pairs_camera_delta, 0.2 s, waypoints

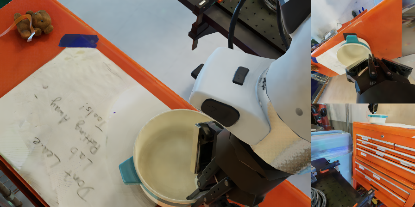R 54 115 498, -32 53 78, 32 84 -44, 7. Camera 874, 0 -47 -88

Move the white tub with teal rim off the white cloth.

position x=-2 y=+0 z=+0 rotation rx=-0.1 ry=-0.1 rz=+0.3 grip=-4
